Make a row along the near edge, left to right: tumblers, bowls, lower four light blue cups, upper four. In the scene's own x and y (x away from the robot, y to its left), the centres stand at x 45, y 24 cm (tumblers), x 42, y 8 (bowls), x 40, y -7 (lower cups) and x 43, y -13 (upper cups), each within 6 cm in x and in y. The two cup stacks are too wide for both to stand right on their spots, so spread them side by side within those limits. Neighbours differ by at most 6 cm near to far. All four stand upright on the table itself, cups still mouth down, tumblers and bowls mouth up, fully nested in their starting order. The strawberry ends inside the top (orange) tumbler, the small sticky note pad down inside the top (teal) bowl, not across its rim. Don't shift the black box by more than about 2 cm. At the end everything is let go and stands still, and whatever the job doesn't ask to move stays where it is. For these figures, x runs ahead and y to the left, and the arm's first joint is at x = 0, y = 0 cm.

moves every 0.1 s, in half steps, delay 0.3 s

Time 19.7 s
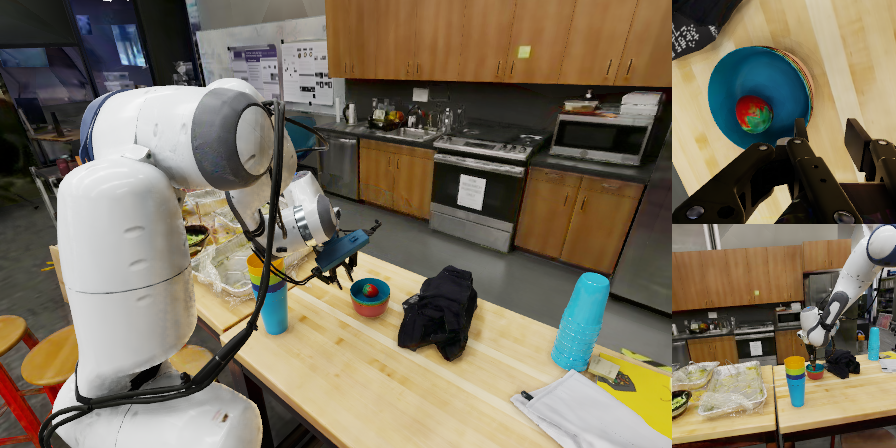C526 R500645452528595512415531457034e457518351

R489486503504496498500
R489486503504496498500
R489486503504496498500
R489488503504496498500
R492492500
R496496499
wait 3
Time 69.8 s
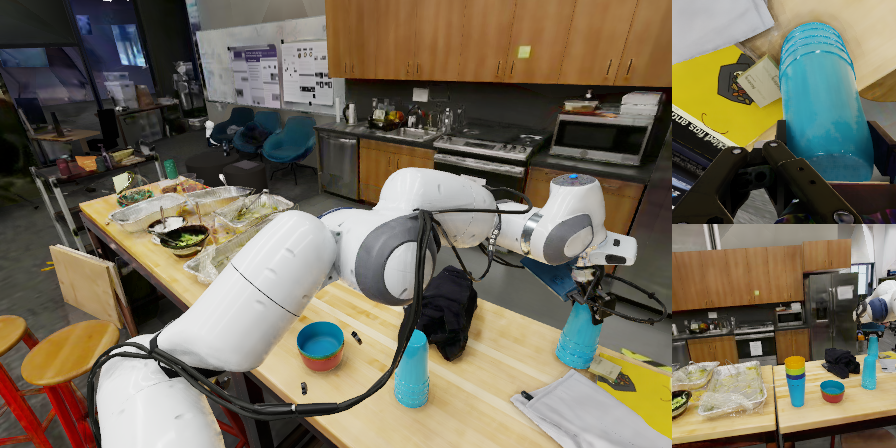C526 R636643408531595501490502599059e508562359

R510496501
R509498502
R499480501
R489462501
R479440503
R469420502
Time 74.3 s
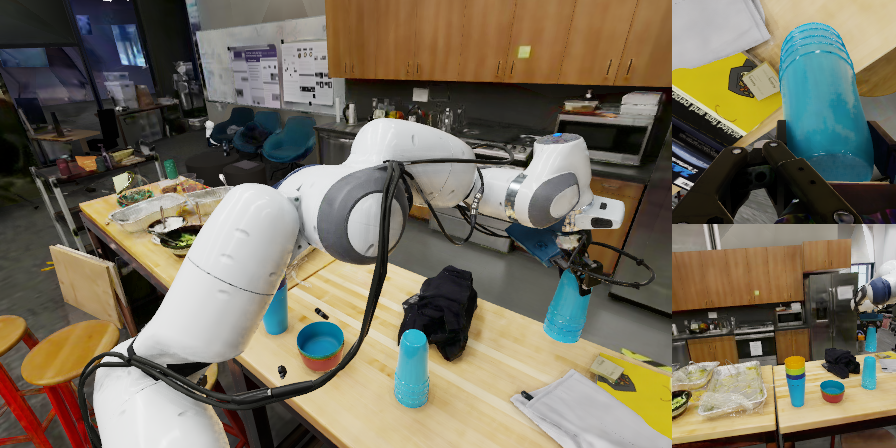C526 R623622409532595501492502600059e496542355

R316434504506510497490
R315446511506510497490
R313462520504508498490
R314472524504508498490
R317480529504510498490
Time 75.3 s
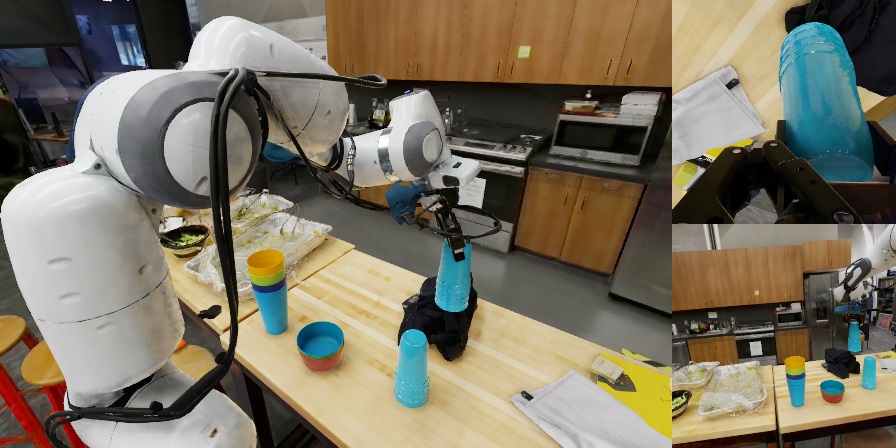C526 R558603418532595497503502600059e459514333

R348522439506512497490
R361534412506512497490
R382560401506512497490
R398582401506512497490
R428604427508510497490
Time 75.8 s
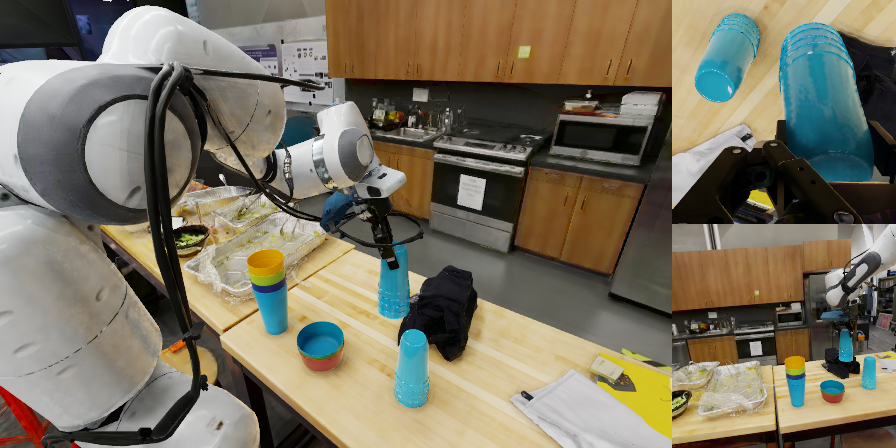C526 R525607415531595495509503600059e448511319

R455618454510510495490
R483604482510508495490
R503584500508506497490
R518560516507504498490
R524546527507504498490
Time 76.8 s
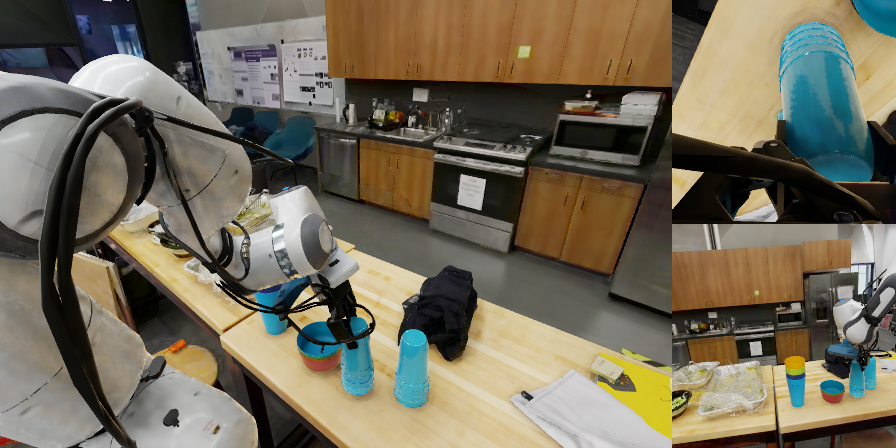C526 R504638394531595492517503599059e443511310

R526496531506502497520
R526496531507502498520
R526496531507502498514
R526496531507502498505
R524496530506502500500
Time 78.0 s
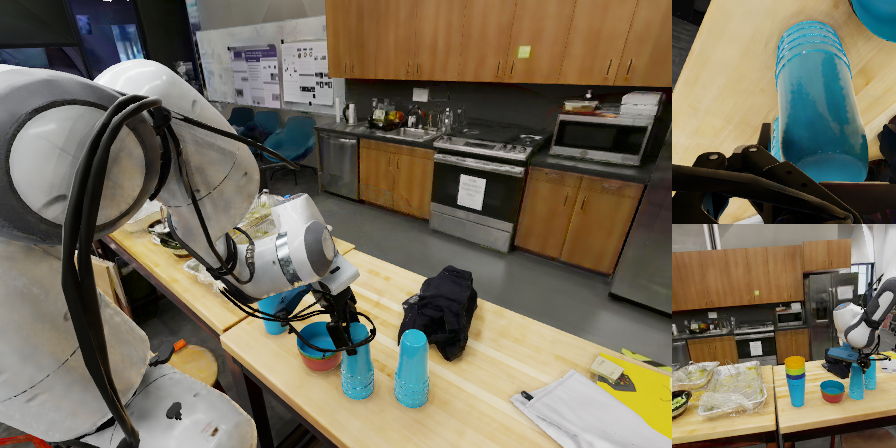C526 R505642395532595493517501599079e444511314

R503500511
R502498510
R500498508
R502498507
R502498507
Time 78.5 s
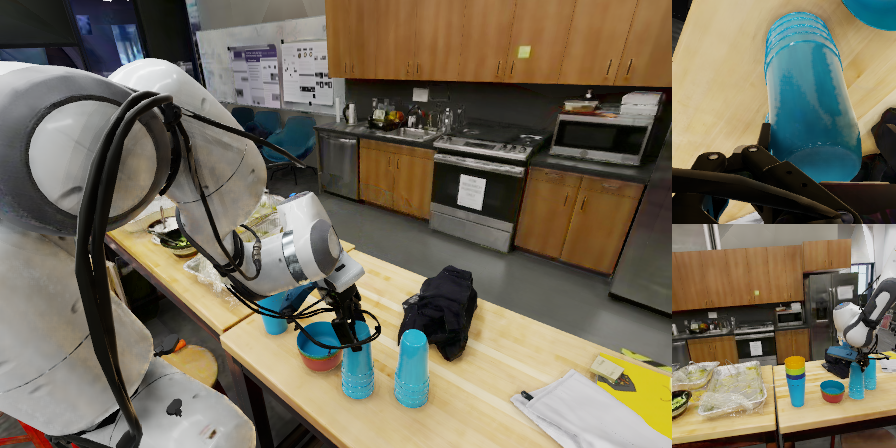C526 R507642397532595494518500598079e445511316

R502498507
R502498507
R500498506
R499500504
hold
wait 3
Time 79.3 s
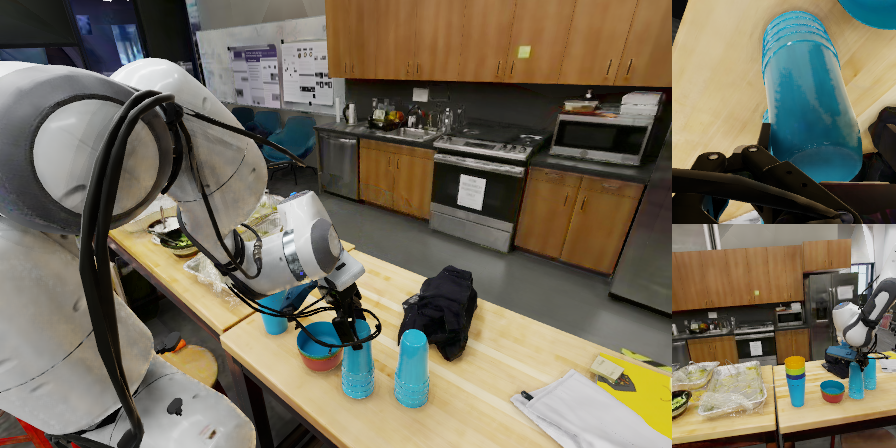C526 R508642398532595494517500598079e445511316

R494482486
R490466472
R488428468
R488392462
R523376462499492499494
R559370464500484497494
R604402465499476499495
R641436463497472500500
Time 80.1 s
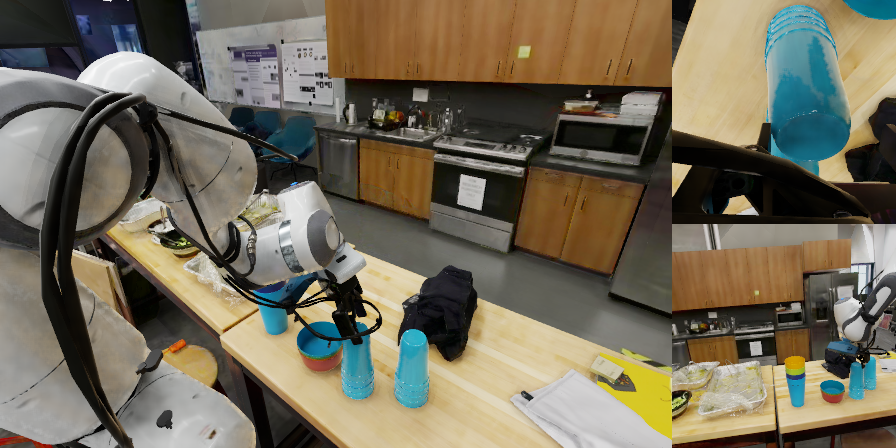C526 R508634396532595494519500598079e442511312

R665470463496470502500
R677488474496468499500
R683508482496466499500
R686522490494464497500
R685538497494464497500
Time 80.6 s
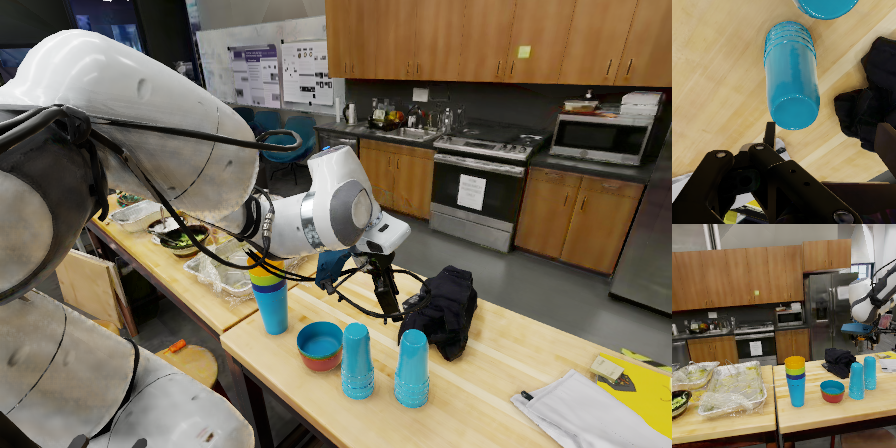C526 R529618392533594501504497600073e441512305

R684548502494464497500
R683560506494464497500
R680568509494464497500
R681572515493464496500
R682572516493464496500
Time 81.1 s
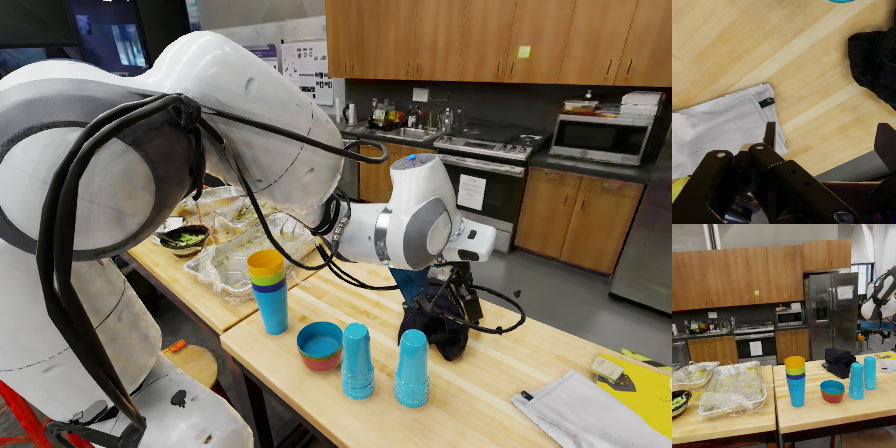C526 R562621388534594509484496599073e456512319

R685572513493464493500
R686572511494464495500
R686572511496464496500
R685570516497464497500
R678566518499464499500
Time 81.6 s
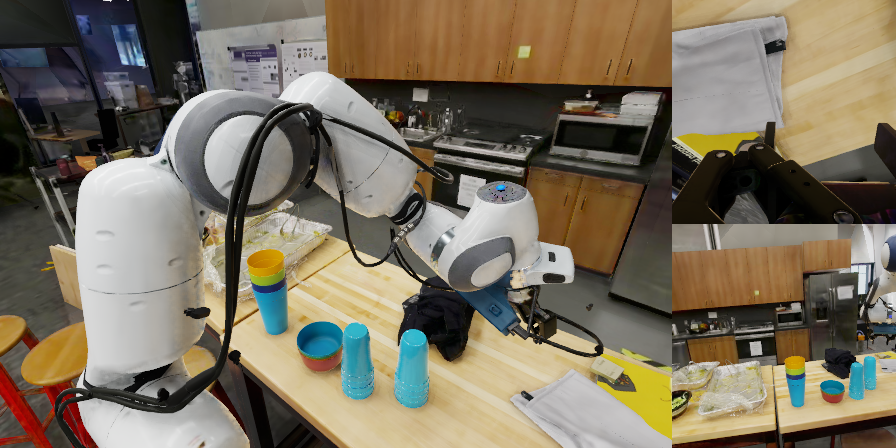C526 R593633388533593515465497593073e475521341

R673560523500464500500
R649550526500468500500
R627540526500472500500
R599528527500476500500
R580518531500478500500
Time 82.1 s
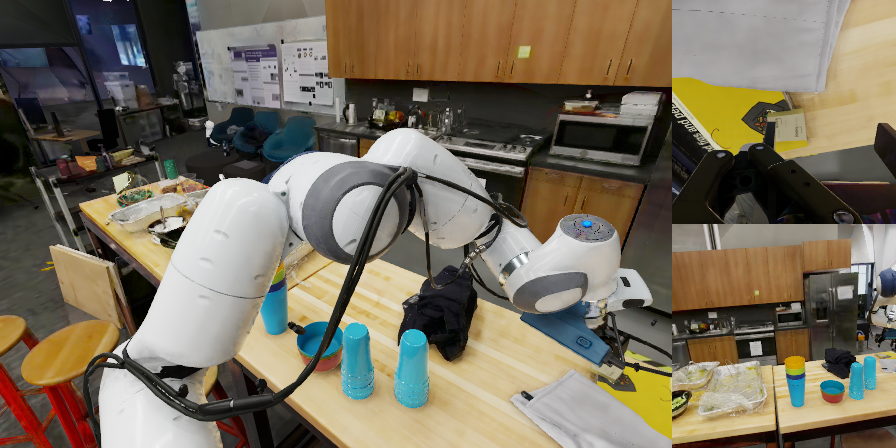C526 R621646387532593519449500586073e497538348

R551506530501484501500
R530496527501488501500
R512490522501490501500
R503486521499492501500
R497486519499492501500
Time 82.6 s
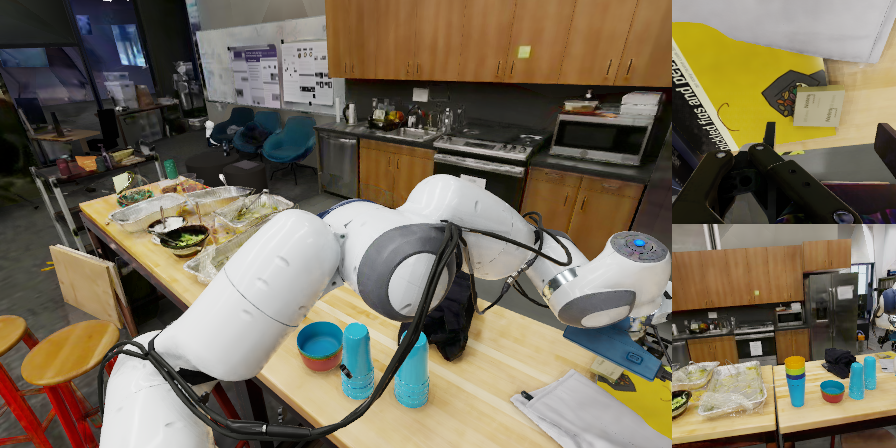C526 R640654387530593522440500580073e511556347

R494486519500492503500
R492488517500492503500
R491488516499492504500
R492490515497494503500
R492490515499494501500
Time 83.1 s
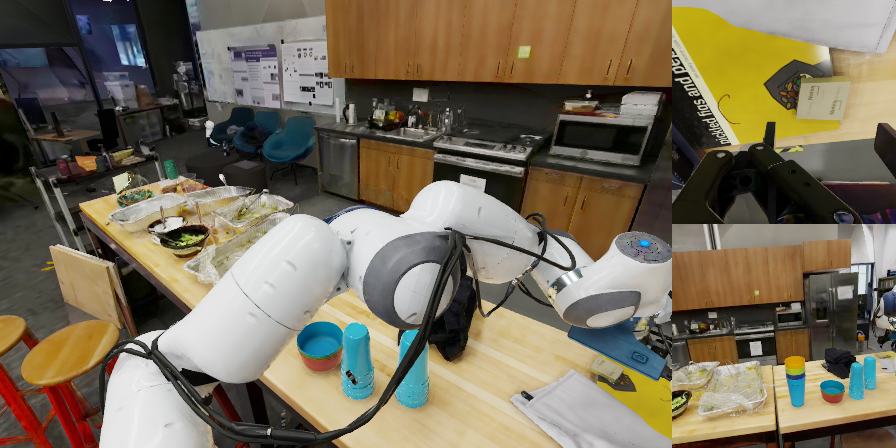C526 R642653388531592523439500579073e512559347

R494490513499494501500
R494490513499494501500
R494488513499494501500
R494488513499494501500
R494488513499494501500
R494488513499494501500
R494488513499494501500
R492490512499494501500
R492492509
R493496507
R493496505
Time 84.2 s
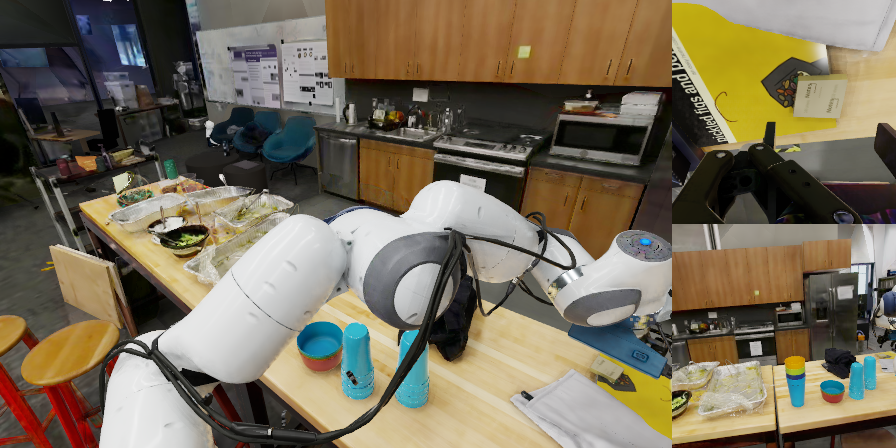C526 R642653389530592524438500579073e512559347

R494498503
R494498503
R493498502
R494498503
R494498503
R494498503
R494498503
R494498503
R494498503
R494496500
R497496497
R498496496
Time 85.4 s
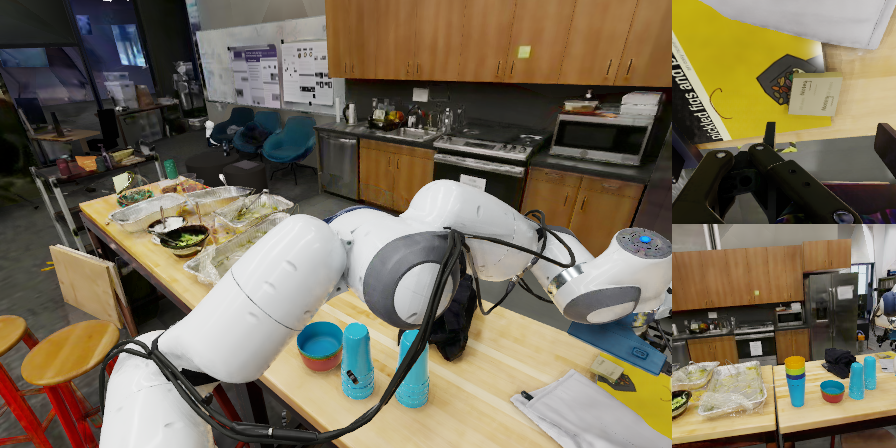C526 R641653390529592524437500578073e512559348

R498496496
R503518500
R509538505
R515558511
R522572514
R525568514
R528558514
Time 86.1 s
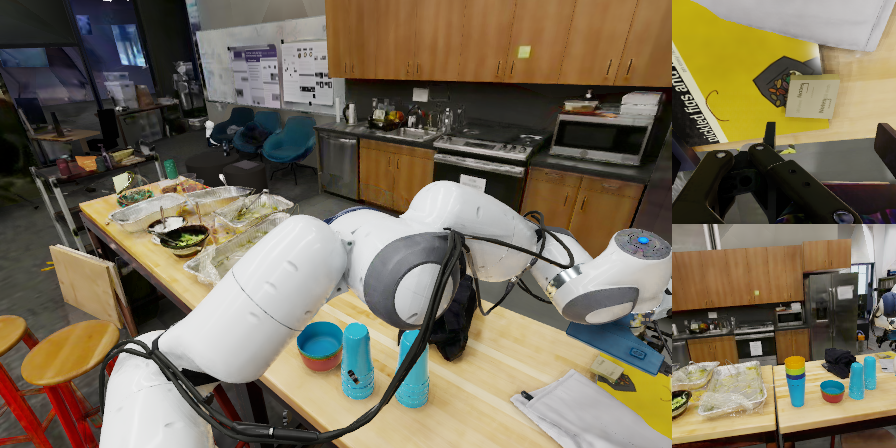C526 R641654391529593524437500577073e513560348

R529544513
R529536510
R527532508
R526534507
R526534507503506500500
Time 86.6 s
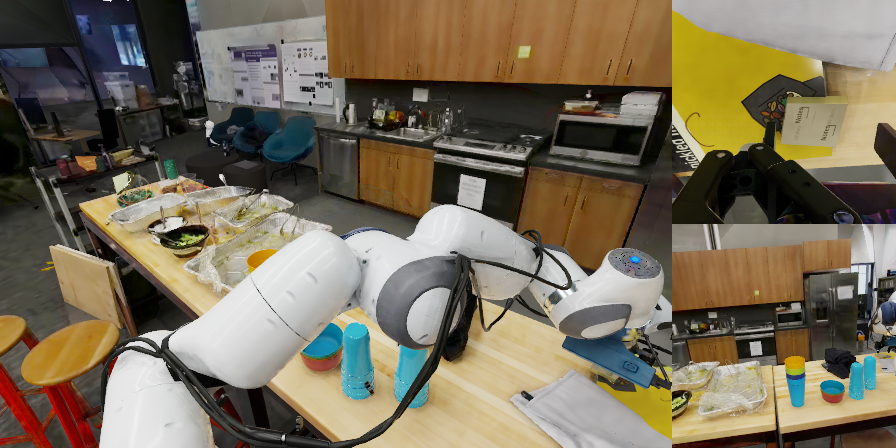C526 R642665393527593523435500576073e515568349

R526536507503506500500
R520526505503506500460
R517518502503506500460
R514508499503504500460
R510502498503504500460
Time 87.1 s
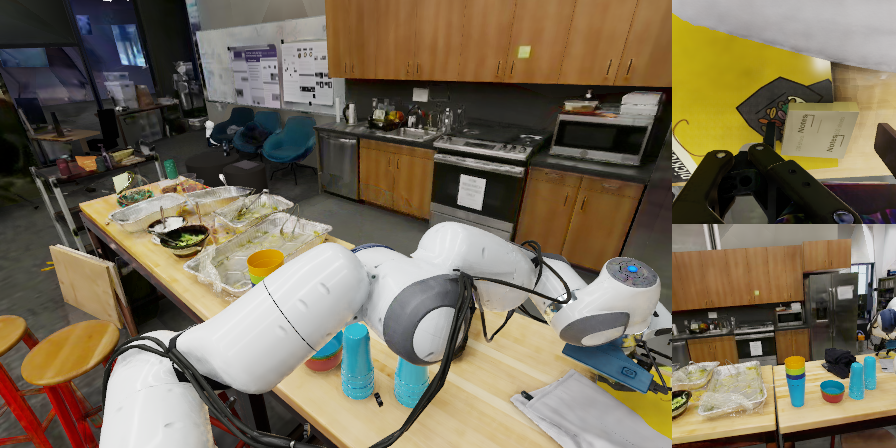C526 R645671395528593523435500576072e517576350

R508502497503504500460
R506504497501504501460
R506504497500504500460
R506504497
R506504497
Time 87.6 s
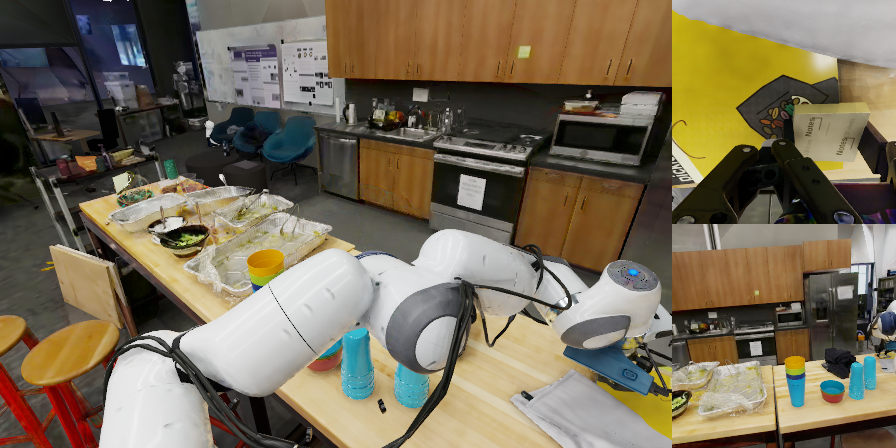C526 R646672395528593524435500576050e518579350

R506504497
R506504497
R506486497
R504466496
R504440496
R500420494
R494416492
R491422489
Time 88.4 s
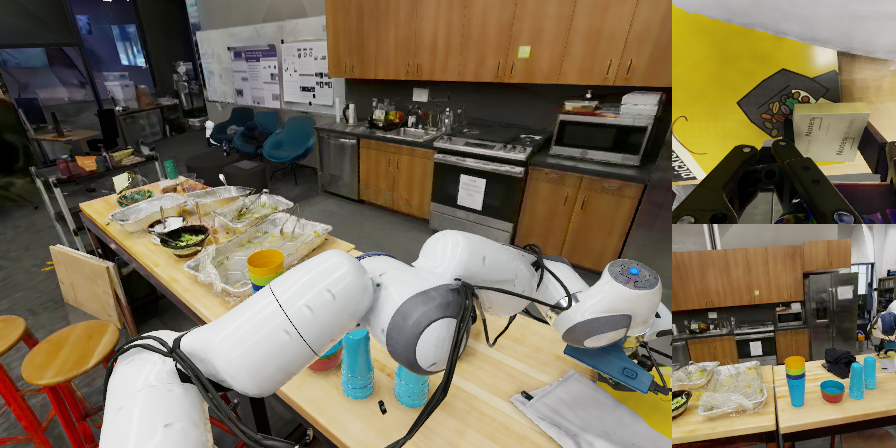C526 R647671396529593524436500577050e518579350

R488448486
R485472484
R485490484
R482496484
R484498485
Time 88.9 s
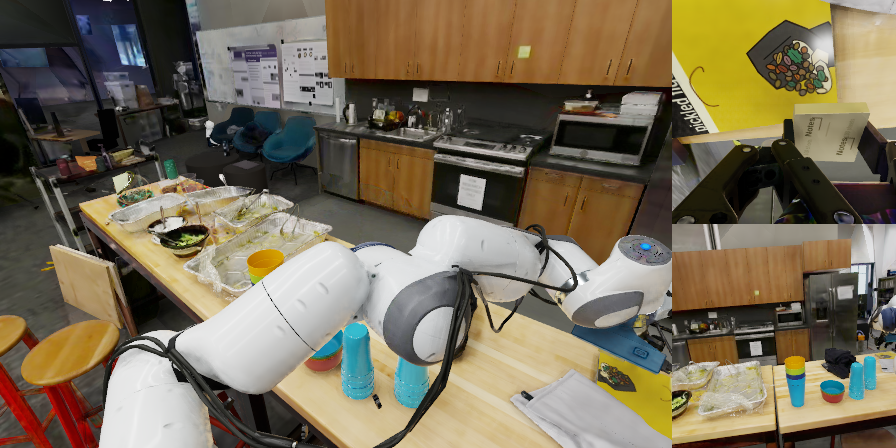C526 R649658397530592525436500577050e517575349

R484496485
R484496485
R484496485
R484496485
R484496485
R484498485
R484500488
R485504492
R488508495
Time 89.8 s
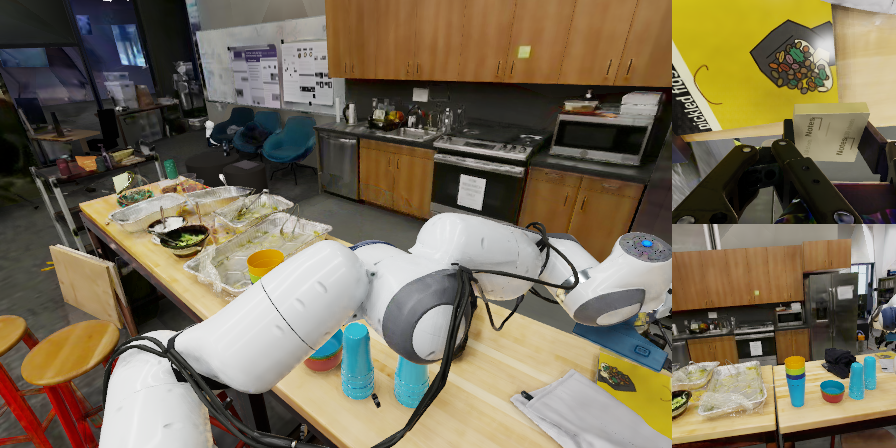C526 R649657396530592525436500577050e517573349

R493508499
R496506502
R499506504
R500504506
R502504504
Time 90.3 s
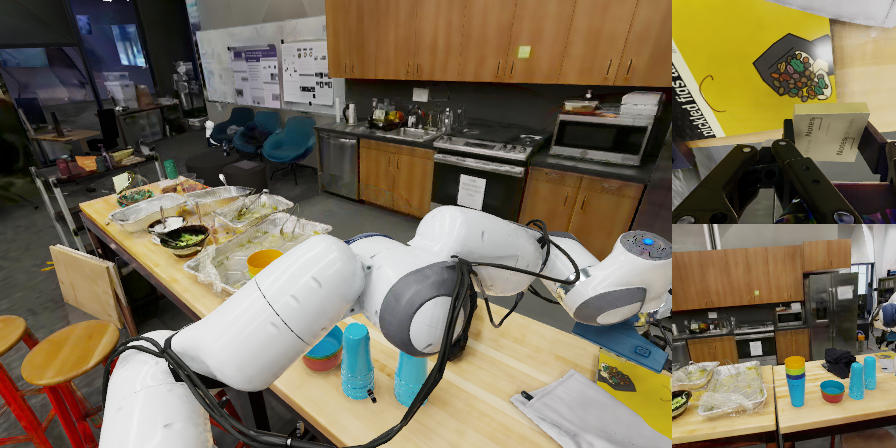C526 R647657394529593524437500577050e516570348

R502504504
R502506504
R502506504
R502506504
R502504504
R503504506
R482496511
R463488515499498501490
R425474524496498502490
R398460529496496502490
R366448535494496503490
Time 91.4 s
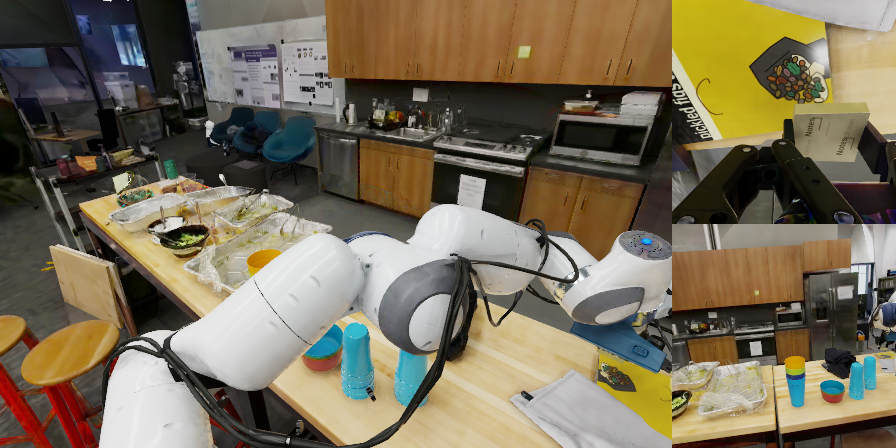C526 R646657395528593523437500577050e516570349

R340440534492494503490
R326436532490494505490
R319434528490494505490
R320434526492496503490
R324434525492496503490
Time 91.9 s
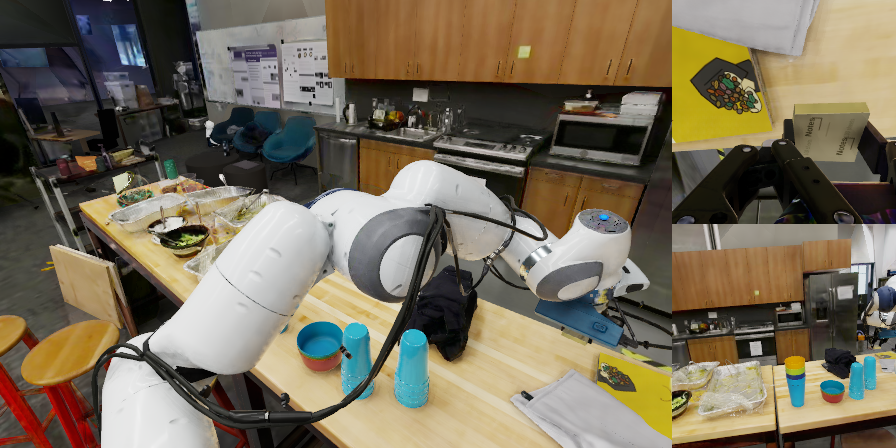C526 R629651402524595522434499575050e507553352

R329436526493496502490
R334438529494496503490
R336444530496496502490
R337448531494494503490
R336458533494494503490
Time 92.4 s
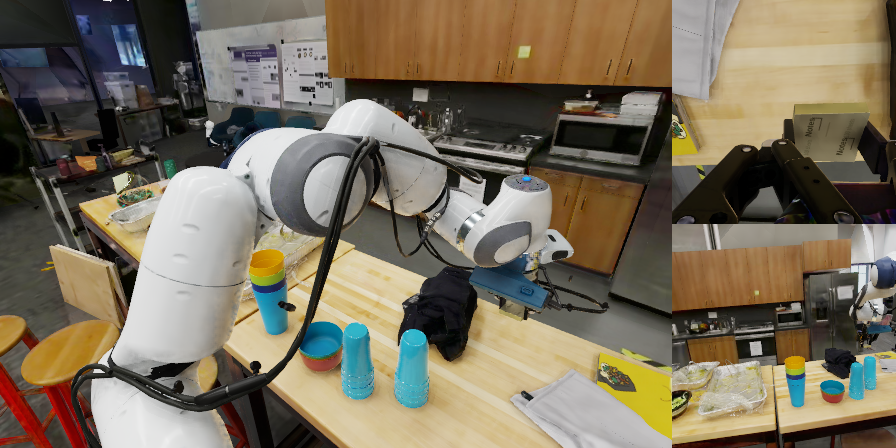C526 R592639411517597516430500571050e485530350

R336462536494494503490
R338472537494496503490
R338476540494496503490
R339480541496496504490
R339482544496494504490
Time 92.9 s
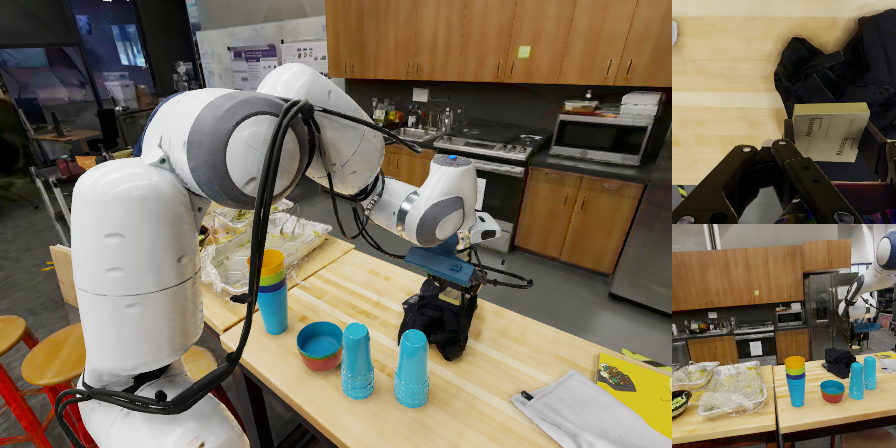C526 R559633418512599511427501568050e469518343

R342484541495494506490
R342488541495496506490
R346500531496496504490
R348514519496496504490
R357536498496494504490
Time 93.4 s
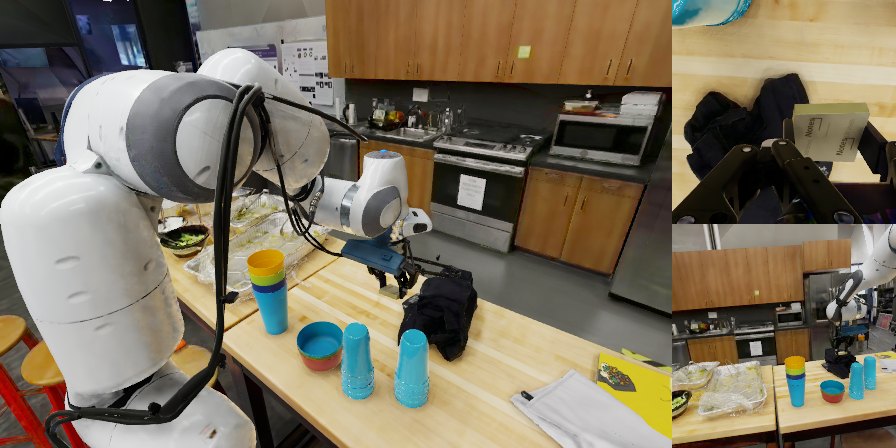C526 R525633424506600506423501564050e458514335

R363552482495494506490
R393566476497496503490
R415574480501498501490
R450574496
R475572510507502501490
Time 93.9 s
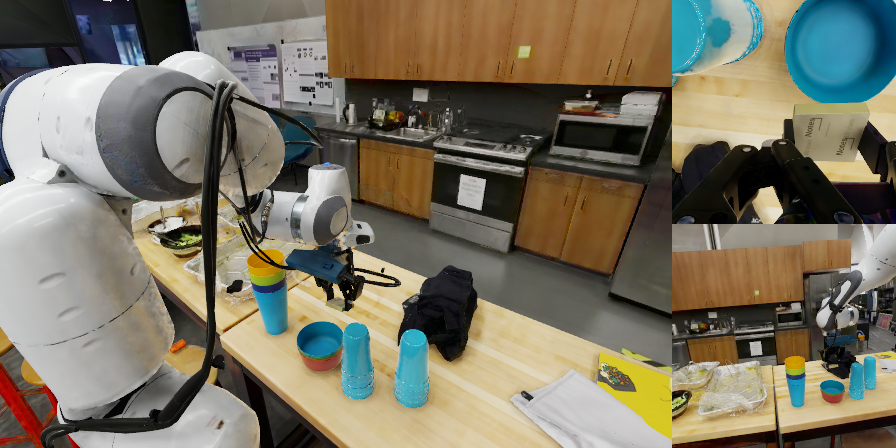C526 R496639422501600500420501560050e451512331

R497566527508502500490
R509564538508502500490
R514558545507502498490
R517554547506504500490
R518550549507504498490
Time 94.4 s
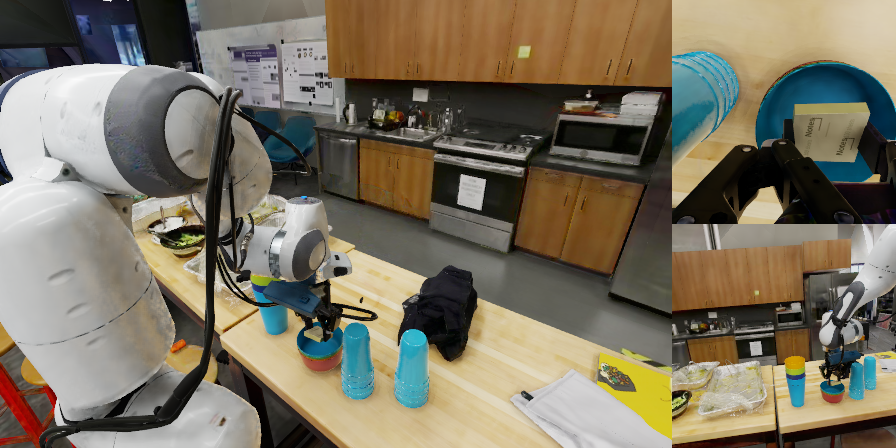C526 R482655413500600497419501558050e451512333

R520548550507504498490
R520534550507502498490
R521522548507502498490
R522510550507502498514
R523504553507502498510
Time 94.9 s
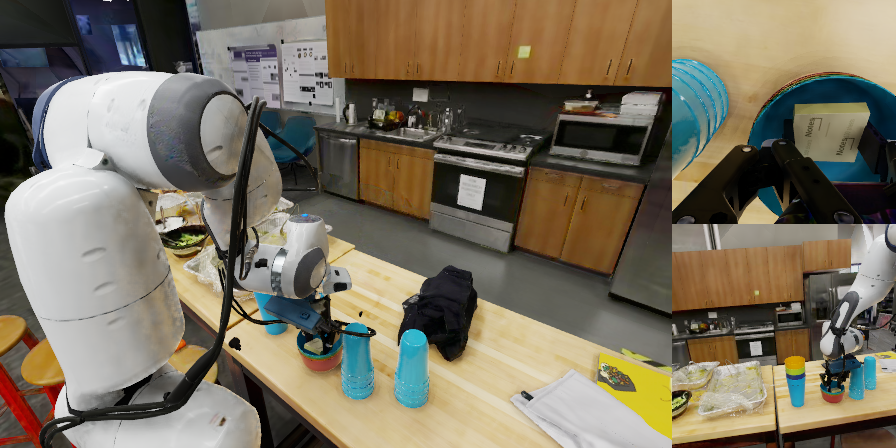C526 R481664412499600497419501558050e454514340

R523500553507502498510
R523500553507502498500
R523500553507502498500
R523500553507502498500
R523500553507502498500
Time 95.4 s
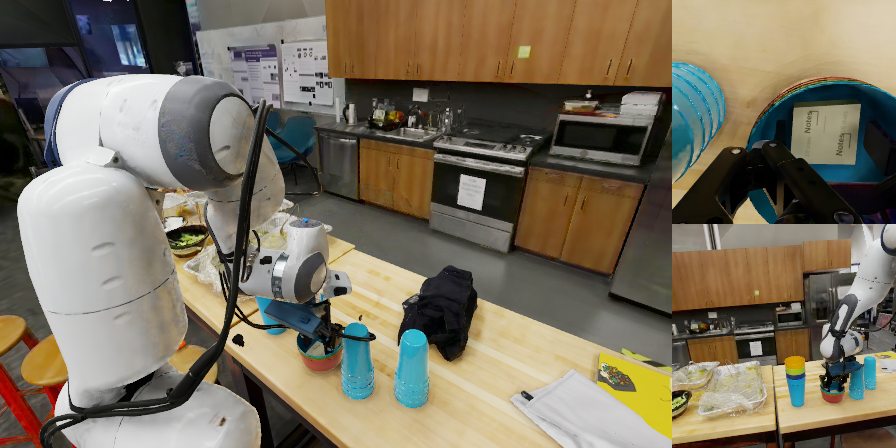C526 R481666412499600497419501558060e454515342

R522502547507502498500
R518504537
R511504523
R508500515
R506498511
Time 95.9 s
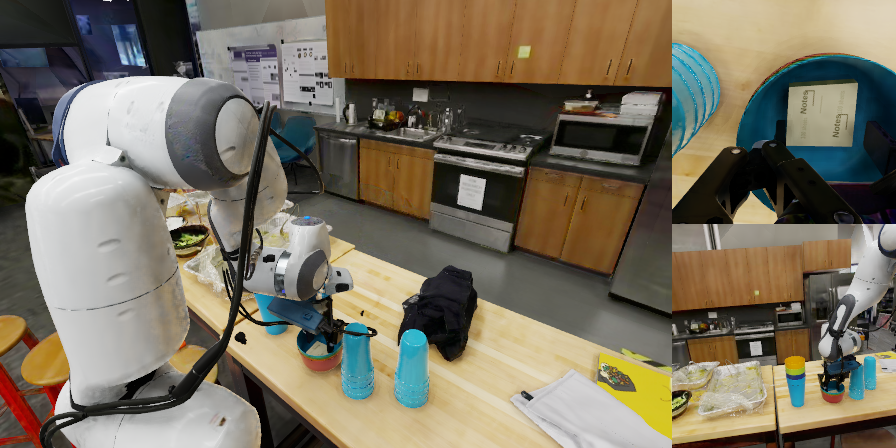C526 R483666416500600499419500558060e455515344

R508496510
R506496508
R506496508
R506496508
R506496508
R506496508
R506496508
R503496506
R502498504
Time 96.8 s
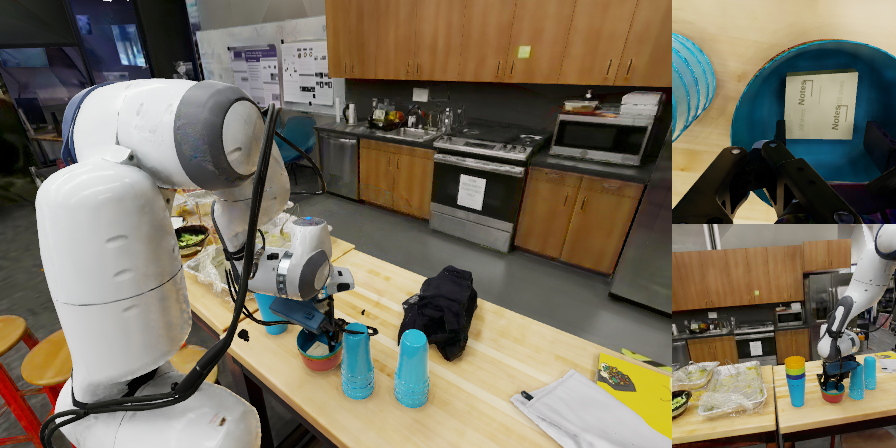C526 R483666418500600499419500558060e456516346

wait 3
R491474492
R483448482
R482396478
R482352473
R483312471
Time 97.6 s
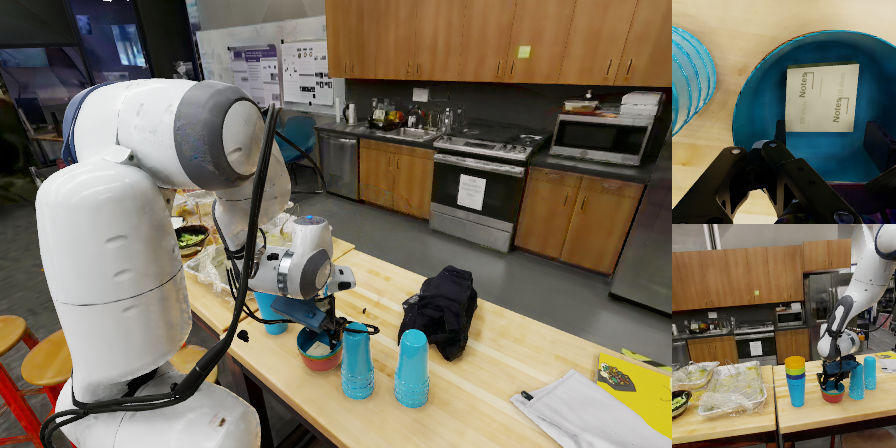C526 R484666419500600500419500559060e455516344

R484292472
R483288471500500500527
R481292470499500501527
R480314471500500503525
R480334474499500504515
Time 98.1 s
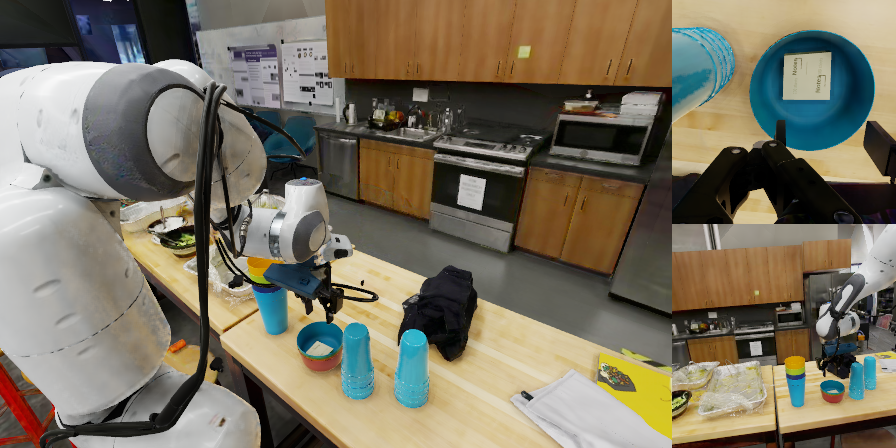C526 R483645419501600500419501559060e449511329

R483374477499500504506
R483404480
R485444484
R485472487496498504500
R485488487496498504500
